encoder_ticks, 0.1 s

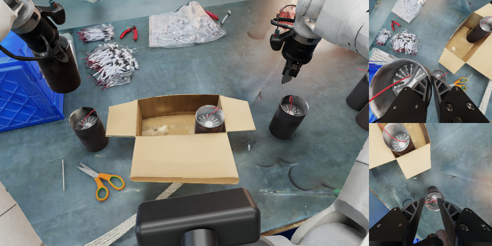R joints -135 61 104 -60 67 23 70, 512 -367 295, 5 0 -100, 88 -47 5, 31. L joints -44 -69 73 -49 -84 31 -68, 588 279 378, 27 -16 -95, -79 -60 -12, 4. Camera -4 21 849, 57 -8 -82, -14 -99 0
508,2738,3228,1360,2809,2306,2846,31,1543,1262,2878,1487,1088,2401,1274,4

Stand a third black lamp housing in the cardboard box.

456,2661,3187,1295,2795,2258,2747,32,1540,1263,2876,1487,1087,2399,1275,0
